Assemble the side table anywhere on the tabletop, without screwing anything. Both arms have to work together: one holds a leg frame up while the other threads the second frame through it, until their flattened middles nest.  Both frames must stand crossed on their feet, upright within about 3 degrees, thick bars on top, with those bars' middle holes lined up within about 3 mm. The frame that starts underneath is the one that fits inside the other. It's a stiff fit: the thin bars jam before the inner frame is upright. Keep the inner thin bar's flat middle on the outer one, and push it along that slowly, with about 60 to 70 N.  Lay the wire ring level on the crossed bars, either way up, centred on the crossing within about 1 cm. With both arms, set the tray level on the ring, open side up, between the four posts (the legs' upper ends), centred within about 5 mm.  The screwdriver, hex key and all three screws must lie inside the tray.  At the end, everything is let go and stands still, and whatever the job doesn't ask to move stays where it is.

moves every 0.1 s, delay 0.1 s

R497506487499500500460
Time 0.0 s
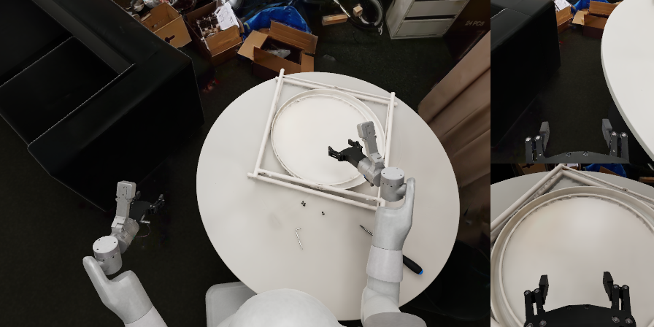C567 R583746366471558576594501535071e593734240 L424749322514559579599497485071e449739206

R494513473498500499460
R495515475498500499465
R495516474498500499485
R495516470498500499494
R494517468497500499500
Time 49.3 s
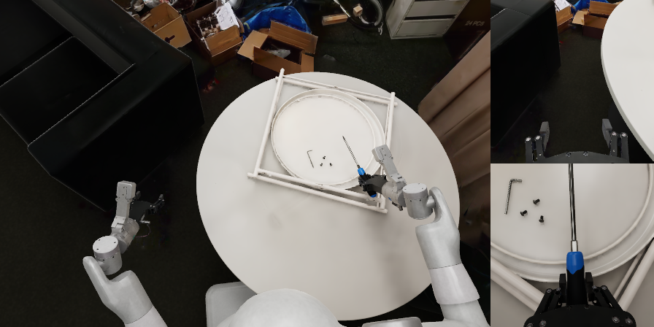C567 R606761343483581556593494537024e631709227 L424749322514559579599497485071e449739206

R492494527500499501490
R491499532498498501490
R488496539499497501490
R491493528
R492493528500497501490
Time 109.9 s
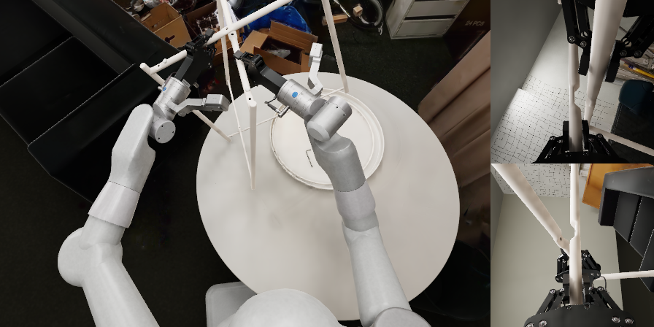C567 R496649377426504568510599506016e576703284 L482648393554467578541591511016e421678268

R497499497 L498501501
R497499497 L498501501
R497499498 L498501501
R498499498 L498501501
hold
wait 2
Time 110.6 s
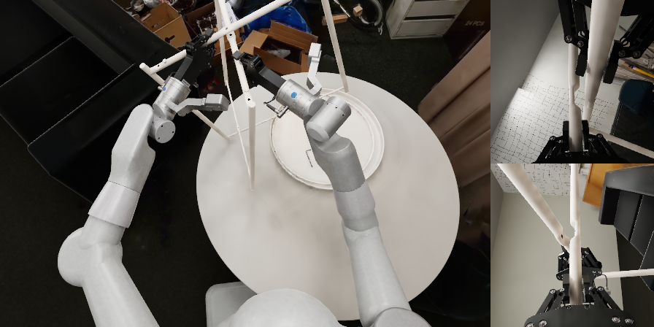C567 R495649376426503567510599506016e576703284 L482648394553467578541591511016e421678268

hold
R499496499 L500499500
R498492498 L500497500
R497490497 L500495500
R496490497 L500493500
R497490498 L500492500
R497489499 L500490499
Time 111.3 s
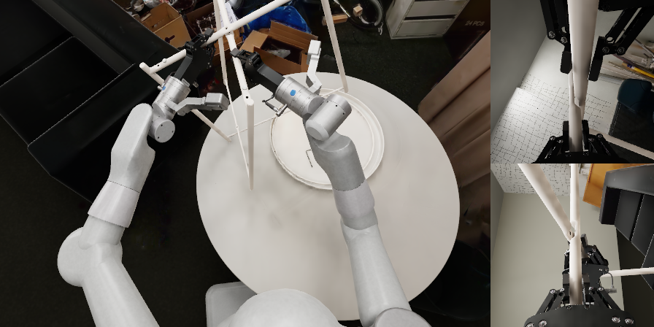C567 R494645375426504567510599506016e575701285 L481648394553468578540591510016e421677268

R499493500 L500490499
R499493499 L501490498
R498493499 L502490498
R498493499 L502490498
R499493498 L502491497
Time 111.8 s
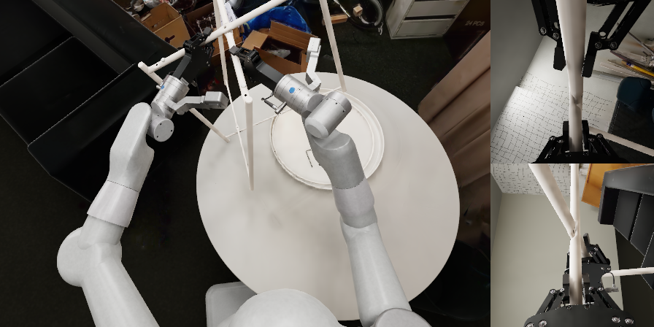C567 R493644375426505567511599505016e574700286 L481647394553469579540591509016e421677268

R499493498 L502490497500501503490
R498493498 L502490497500501506490
R498493498 L500491498500501508490
R498494499 L500493499499501508490
R499495499 L499493499499500508490
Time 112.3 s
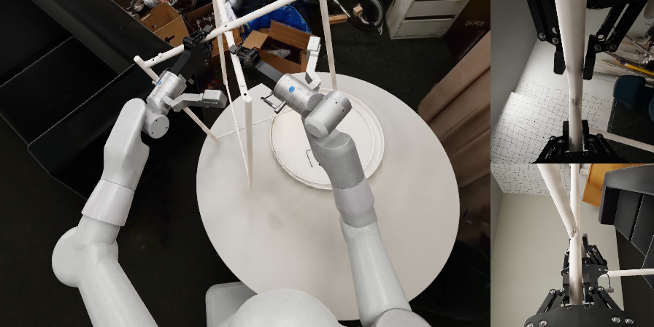C567 R493643375426504567510599505016e574699286 L481645394556475579532594507016e420674268

R499494498 L499493499499500508490
R499494498 L500493499499500508490
R499494499 L499493499500500508490
R499494499 L499493499500500508490
R499495499 L499493499499500508490
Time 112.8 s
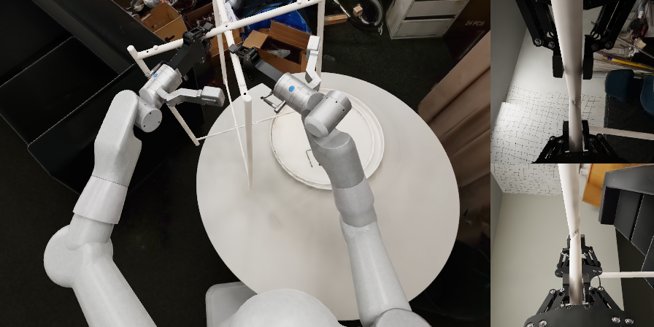C567 R493642375426504567510599505016e574699286 L481644394559486579518598504016e419668267

R500496499 L499495500500500504490
R500496500 L499495500
R500497500 L499496500
R500497500 L499497500
R501498500 L499497500
R501498500 L499497500
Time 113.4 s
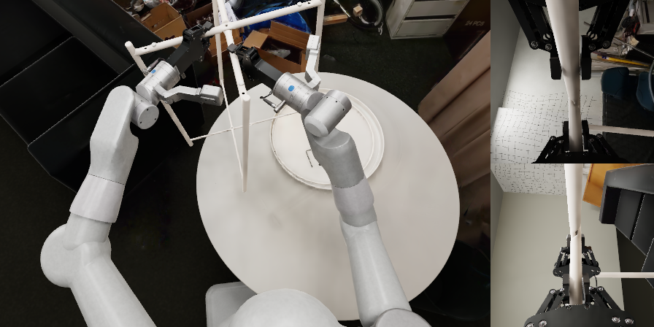C567 R493642375426504567510599505017e574698287 L481643394560490579513599503016e419666267

L499498500
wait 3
R500500500500500500517
R500500500500500500517
R500501500500500500513
R499506501
R499507501 L500497500
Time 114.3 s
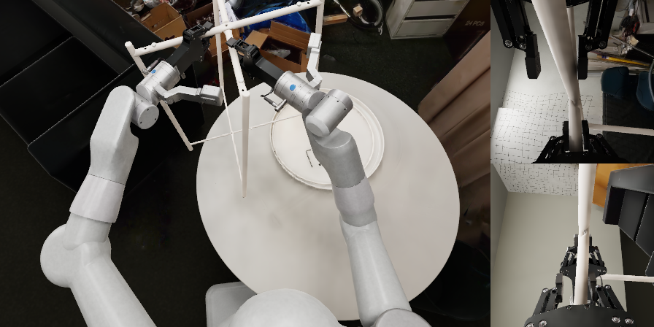C567 R493639374426502567509599507033e574698287 L481643394560490579512599503016e419666267

R499507501 L500497500
R499506501 L500497500
R511505491 L500497500
R522504481 L500497500
R525504483 L500497499
R522513488501499497500 L501497499
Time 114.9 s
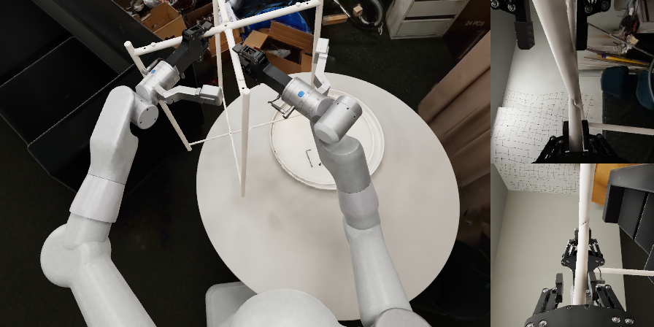C567 R498639369425502566509599507033e577701285 L480644394560490579512599503016e419666267

R522520489503498495500e510520487 L501497499
R524530495505498493500e511523484 L500498499
R520536499507497492500 L500498499
R519538502506497491500 L500498500
R519538502506497491500 L499498500
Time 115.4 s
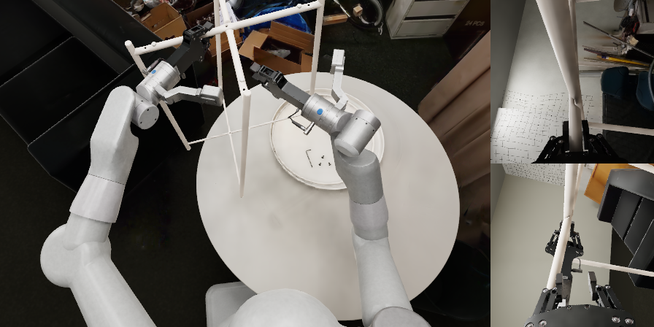C567 R507649364422502562518596519033e584709279 L481644394560490579512599503016e419666267

R519538502507497490500 L499498500
R518538503506498490500e516511485
R518537504506498491488e515510485
R517538503507497491488
R518538503506497491492
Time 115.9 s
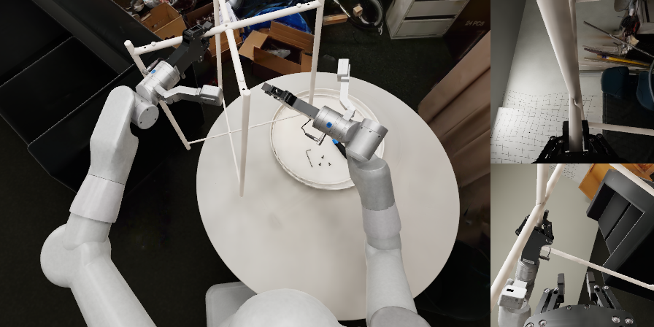C567 R515664364418505557531588536026e593714272 L480643394560490579512599503016e419666267

R518538503506497491500
R519538502507496490500
R518536502505497491500
R519535502505497491500e528491489
R518537500507495489500e533487488
